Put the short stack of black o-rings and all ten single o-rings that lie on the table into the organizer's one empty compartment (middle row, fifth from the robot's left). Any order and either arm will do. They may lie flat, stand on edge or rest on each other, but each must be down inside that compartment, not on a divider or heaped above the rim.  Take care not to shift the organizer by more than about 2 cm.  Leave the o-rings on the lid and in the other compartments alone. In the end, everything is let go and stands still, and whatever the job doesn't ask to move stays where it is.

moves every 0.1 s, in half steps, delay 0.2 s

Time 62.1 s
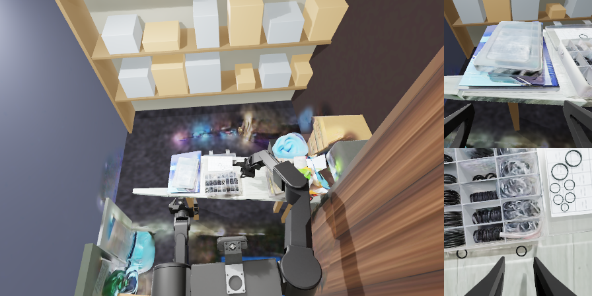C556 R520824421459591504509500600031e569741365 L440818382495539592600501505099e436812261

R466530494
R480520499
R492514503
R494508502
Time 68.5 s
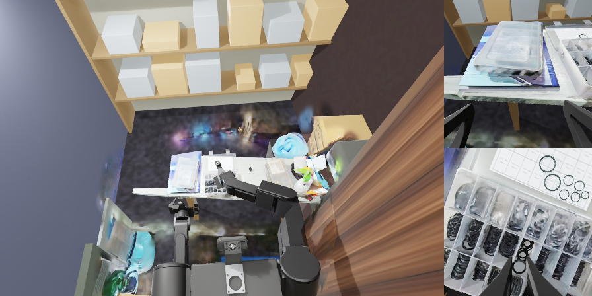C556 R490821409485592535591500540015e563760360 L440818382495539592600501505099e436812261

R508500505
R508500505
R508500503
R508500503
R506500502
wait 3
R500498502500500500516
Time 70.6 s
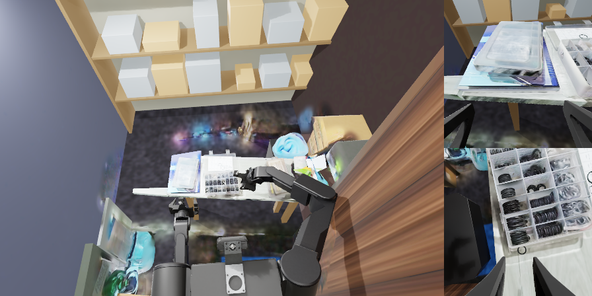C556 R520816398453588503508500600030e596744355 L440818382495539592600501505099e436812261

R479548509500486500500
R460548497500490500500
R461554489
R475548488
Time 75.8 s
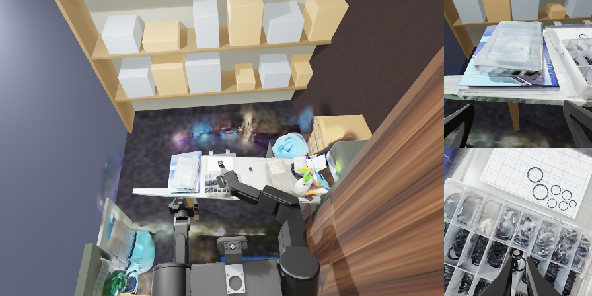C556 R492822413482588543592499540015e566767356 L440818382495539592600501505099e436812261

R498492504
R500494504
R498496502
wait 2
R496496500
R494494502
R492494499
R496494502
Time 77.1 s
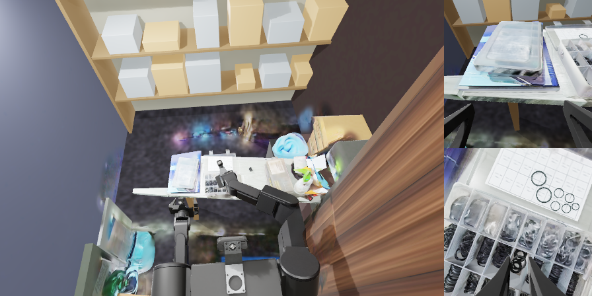C556 R491821413481588544591500540029e566766357 L440818382495539592600501505099e436812261

R570480539487500491500
R601492553487504489500
R634508563483510485500
R632510559481508485500
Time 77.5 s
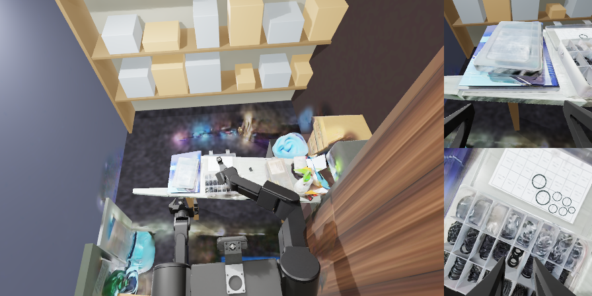C556 R496817416482592535590501544030e568761359 L440818382495539592600501505099e436812261

R622504558483508487500
R621504556483508487500
R623514554483508485500
R623522552483510485500
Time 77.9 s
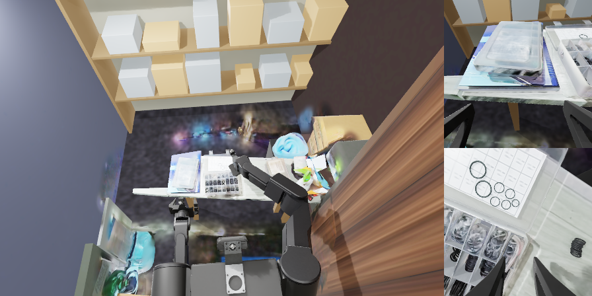C556 R515818425490597521589499545030e573754361 L440818382495539592600501505099e436812261

R592536534485510487500
R557546518487508489500
R512540501492502493500
R494528498
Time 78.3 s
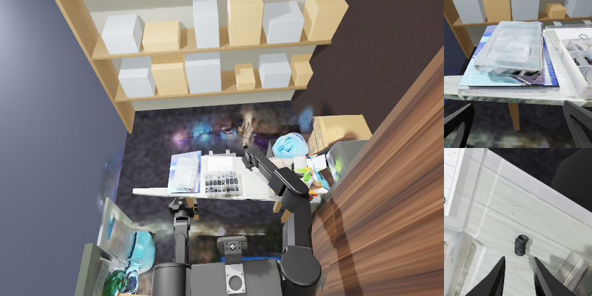C556 R533823433498599512591497541030e572750362 L440818382495539592600501505099e436812261

R500516496
R508514495
R508510497
R508510497
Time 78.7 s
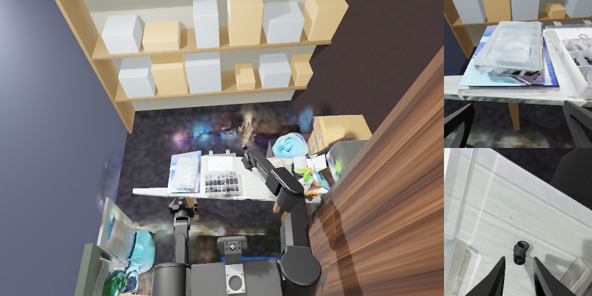C556 R531825433498599511591497542030e568750363 L440818382495539592600501505099e436812261

R508510495
R504508496
R502506496
R502506496
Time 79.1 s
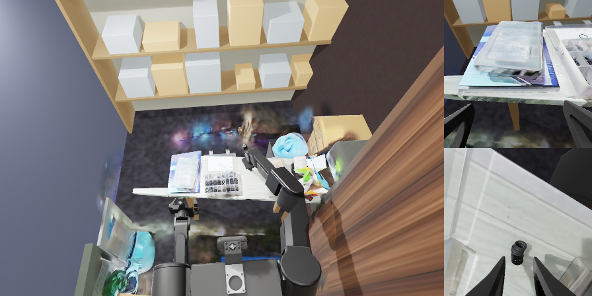C556 R532825433499599511591496541030e568750363 L440818382495539592600501505099e436812261

R502506496
R502504496
hold
hold
hold
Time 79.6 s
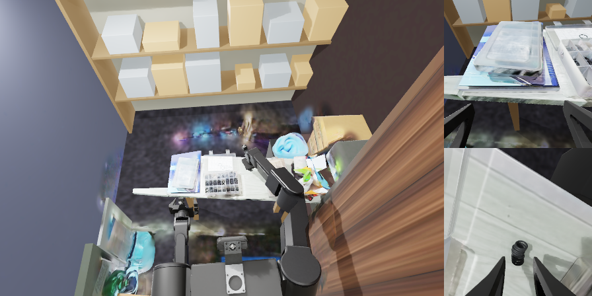C556 R532826432499599511591496542030e568751363 L440818382495539592600501505099e436812261

R502508500498508500500
R502516500498516500500
R498520498498518502500
R488522495500516504500
R486516497500512504500
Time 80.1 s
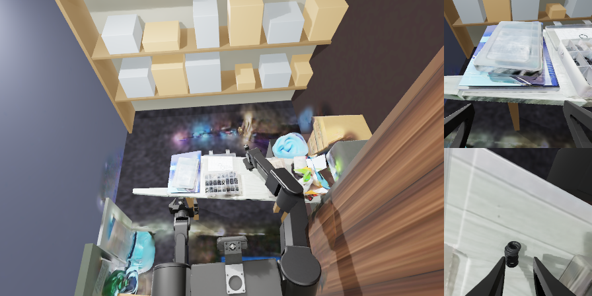C556 R534828432502599510594495534030e567751363 L440818382495539592600501505099e436812261

R488520495498510502500
R490520493498508502485
R492518493498504502485
R503516492498502500491
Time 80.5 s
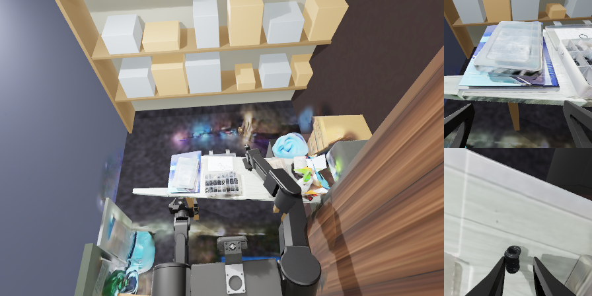C556 R532828433501599511596496528024e566752363 L440818382495539592600501505099e436812261

R510516495
R508516495
R509516493
R508516495498504500495
R508516495498504500495
R510516495
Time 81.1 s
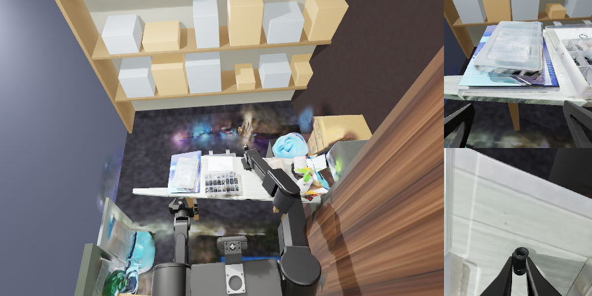C556 R531828433500599511596497528014e565752363 L440818382495539592600501505099e436812261

R511518493498502500506
R511516493
R511518493
R507516492
R507516492
R507516492
R505516492
R505494492498506500500
R503470490498508500500
R473446478498508502500
R446428470502508502500
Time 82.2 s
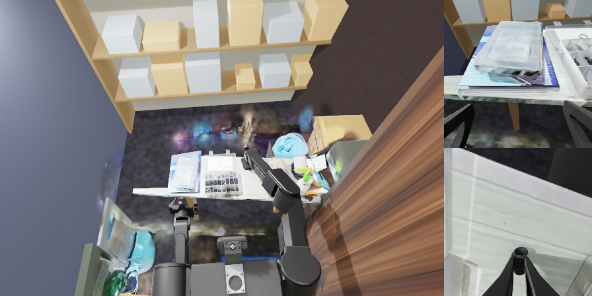C556 R531827432501600509597496524009e565752363 L440818382495539592600501505099e436812261

R404438460504504506500
R383456454506502506500
R381476448504504504500
R364488437502500506500
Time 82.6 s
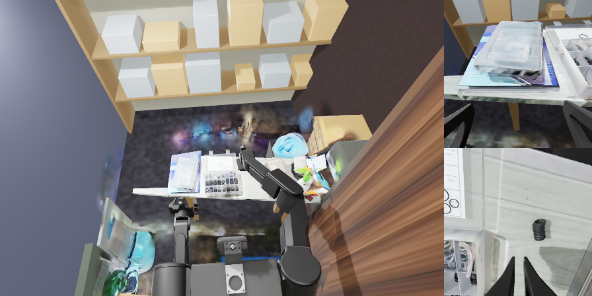C556 R521818424503600509599496512009e566752363 L440818382495539592600501505099e436812261

R372498435500500506500e432504503
R394500443500504504500e436496504
R428500465
R443500480504502502500
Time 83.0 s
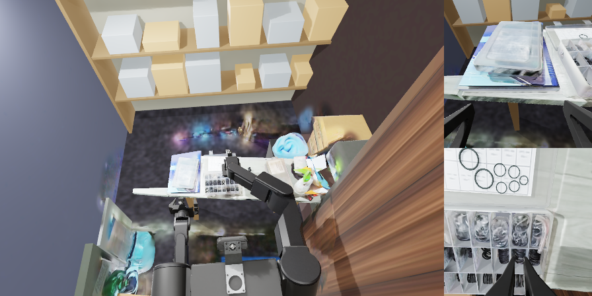C556 R500819412501600508600499507009e556754363 L440818382495539592600501505099e436812261

R467506488
R481512491500502502500
R492508497
R496502502e494490504
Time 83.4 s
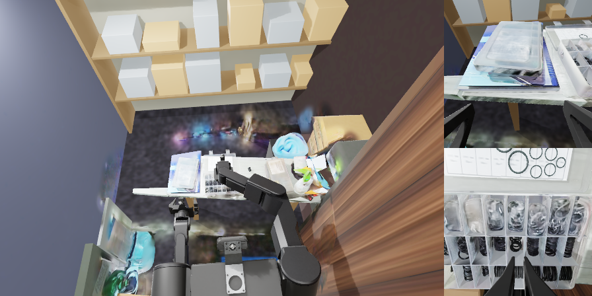C556 R492820409500600510600500506009e550755363 L440818382495539592600501505099e436812261

R494496502e494488506
R498492504
R495484512
R495484510
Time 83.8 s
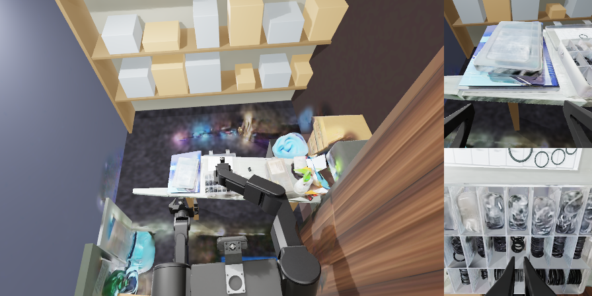C556 R492822408499600508600500505009e550755363 L440818382495539592600501505099e436812261

R495488508
R496494502
R496498500
R496498500
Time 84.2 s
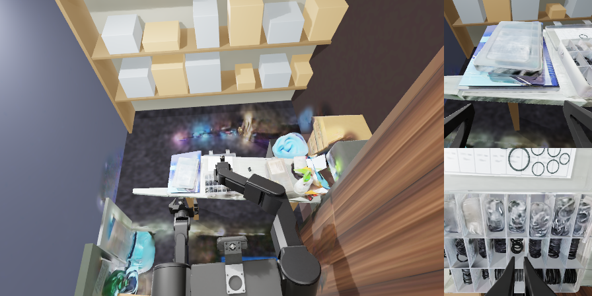C556 R492821410500600510600500505009e550754363 L440818382495539592600501505099e436812261

hold
hold
hold
hold
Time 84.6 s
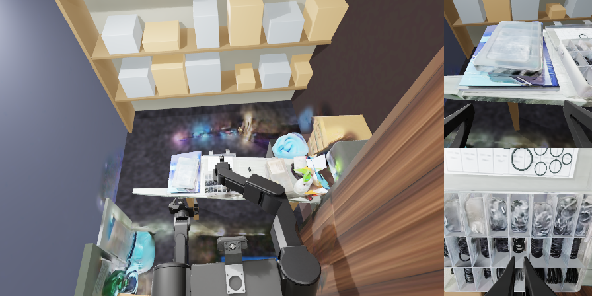C556 R492820410500600510600500505009e549754363 L440818382495539592600501505099e436812261

hold
R517494511500496500530
R535488520500492498530
R570488539500492498519
R607498553500492496500
R624506558500492496500
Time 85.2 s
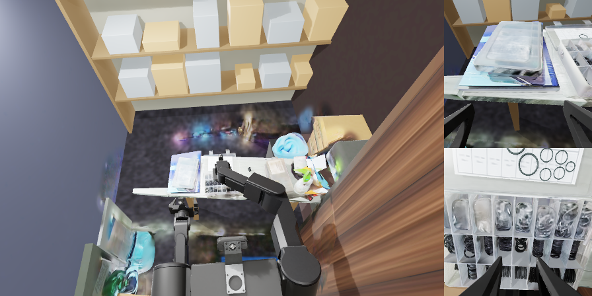C556 R493818412498599510599501514039e553752363 L440818382495539592600501505099e436812261

R619508556500492496500
R613506556500494496500
R611506556500494496500e546472503
R613514556500494496500e536476502
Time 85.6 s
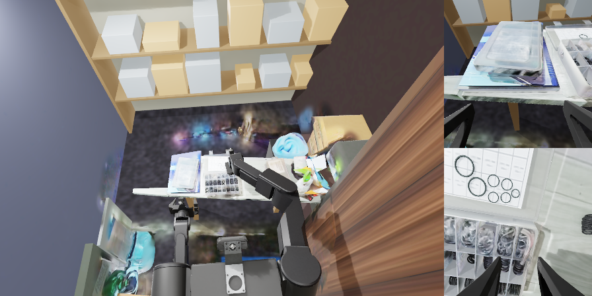C556 R511818422498599510597500524039e563749364 L440818382495539592600501505099e436812261

R619520556500494494500
R588534534498498496500
R561544518498502494500
R532538504
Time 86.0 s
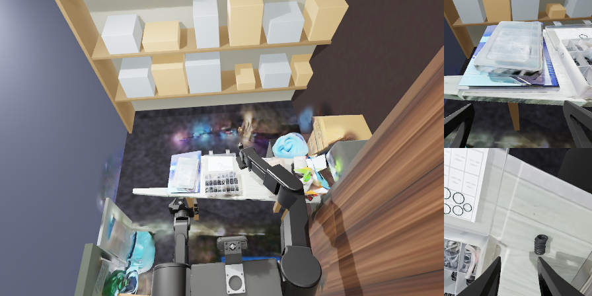C556 R527821432497599510595499532039e567746365 L440818382495539592600501505099e436812261

R518534495
R499528488
R493524485
R499518488
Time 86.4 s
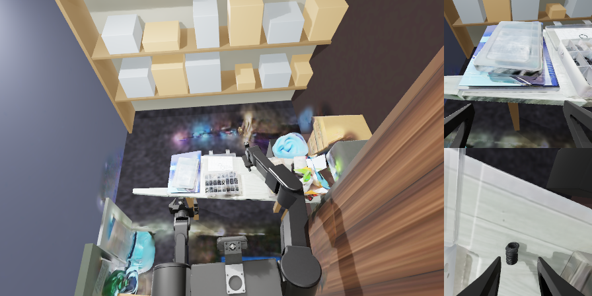C556 R531824434499599511595498531039e566746365 L440818382495539592600501505099e436812261

R503516490
R503516490
R503516490
R503514492
R500508494
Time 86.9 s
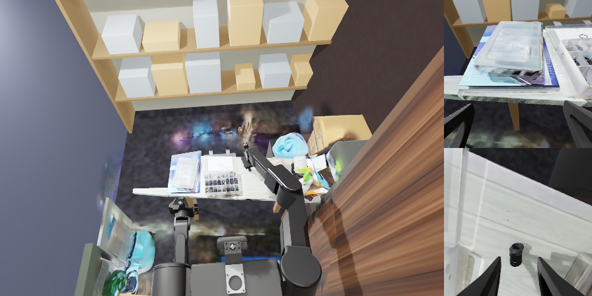C556 R531825433499599510595498531039e565747364 L440818382495539592600501505099e436812261

R500502498
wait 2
R498510498
R498518496
R496524494
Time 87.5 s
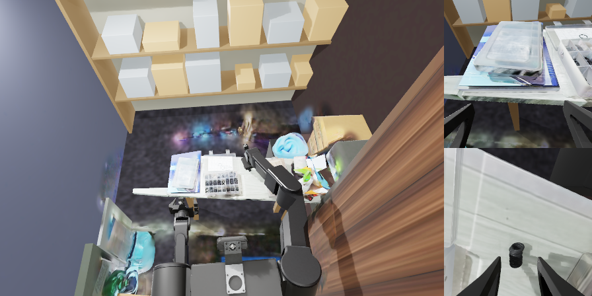C556 R531826433499600510595498531039e565748364 L440818382495539592600501505099e436812261

R496524494500498500500
R498516498502500500494
R500512498500500500494
R500508500500500500495
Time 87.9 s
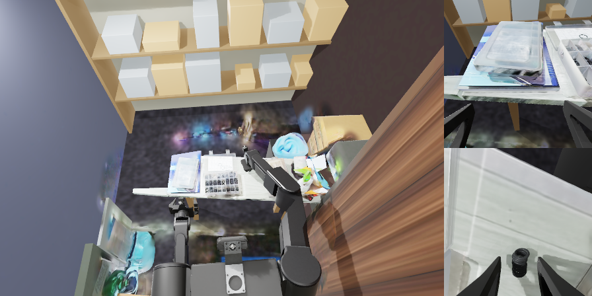C556 R530830432498599510595499532038e564749364 L440818382495539592600501505099e436812261

hold
hold
hold
hold
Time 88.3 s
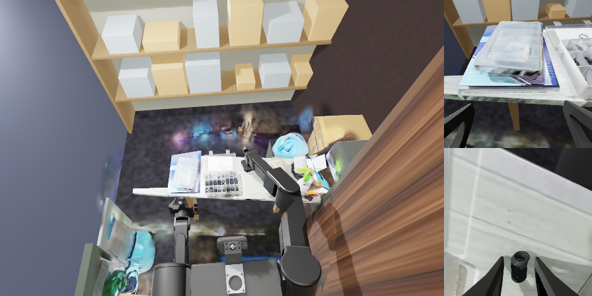C556 R530831432498599510595499532033e564750364 L440818382495539592600501505099e436812261

R500500500500500500482
R500500500500500500482
R500500500500500500491
R500500500500500500494
R500498500500500500494
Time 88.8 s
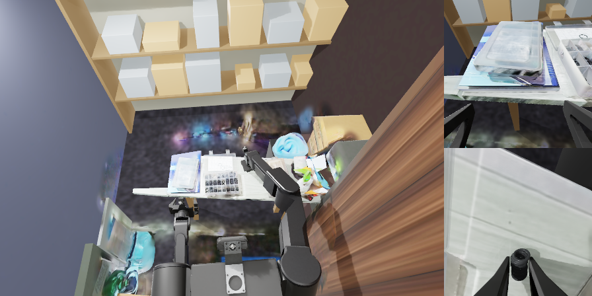C556 R530831432498599510595498532021e564750364 L440818382495539592600501505099e436812261

R500498500500500500494
R500500500500500500489
hold
R498476500500504500490
R496452498500508500490
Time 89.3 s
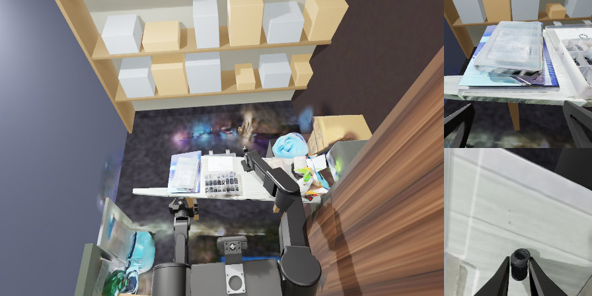C556 R530831432498599510595498532021e564750364 L440818382495539592600501505099e436812261

R463428485502506502490
R447410482504510504490
R420428471506508506490
R401454457506508506490
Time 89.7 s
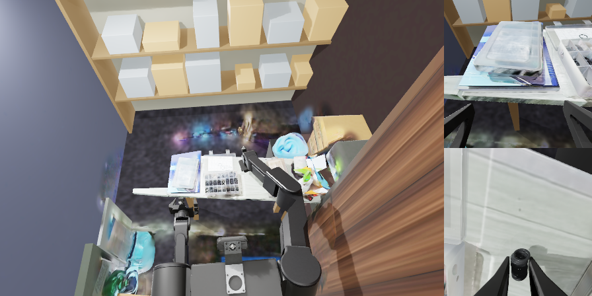C556 R525823427501600508597497523021e565749364 L440818382495539592600501505099e436812261

R395478447502508504490
R380488442500504504490
R382498440498504504490
R397502445500506504490
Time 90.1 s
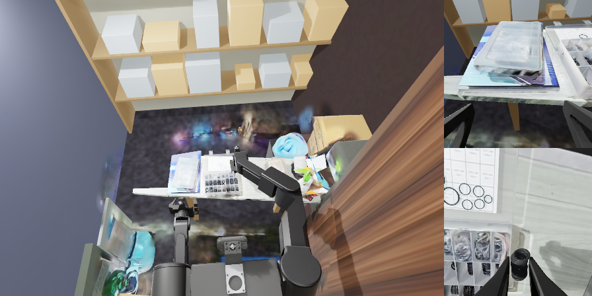C556 R508817420501599511599498512021e561748364 L440818382495539592600501505099e436812261

R430508461500506502490
R450514471500504502490
R477516486500506502490
R490514493
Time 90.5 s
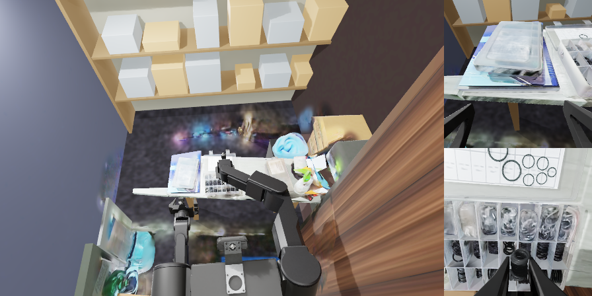C556 R493819411500599511600499508021e551751364 L440818382495539592600501505099e436812261

R500508502e494496502
R502502504e496492502
R502496502
R501490508
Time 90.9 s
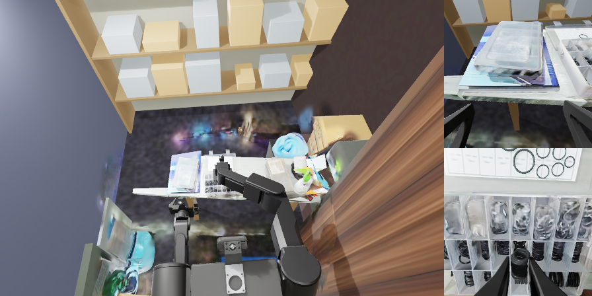C556 R491822409499600509600500506021e549753363 L440818382495539592600501505099e436812261

R499490508
R499490508
R500492506
R500494504
hold
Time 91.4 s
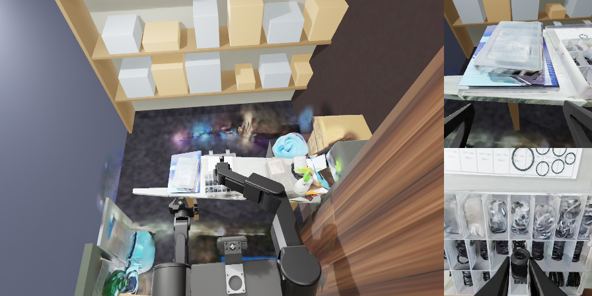C556 R491821410499600510600500506021e549752364 L440818382495539592600501505099e436812261

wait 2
R500504502
R500510502
R502512500
R502514496
R500512496
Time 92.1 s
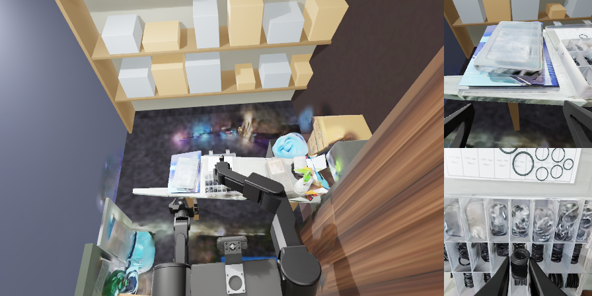C556 R491821411500599511600500506021e548752364 L440818382495539592600501505099e436812261

R500510496
R500510494
R502510494
R502510494
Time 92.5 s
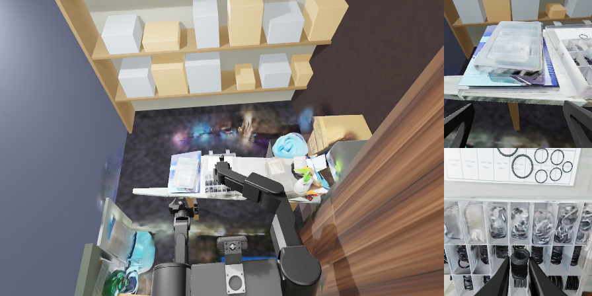C556 R491821411500599511600500506021e548752364 L440818382495539592600501505099e436812261

R500510494
R502508494
R502504498
hold
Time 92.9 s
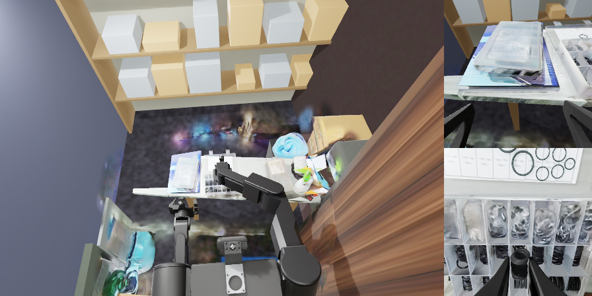C556 R491823411500599510600500506021e548753363 L440818382495539592600501505099e436812261

hold
hold
R502500500500502500514
R502500500500502500505
R500500500500502500507
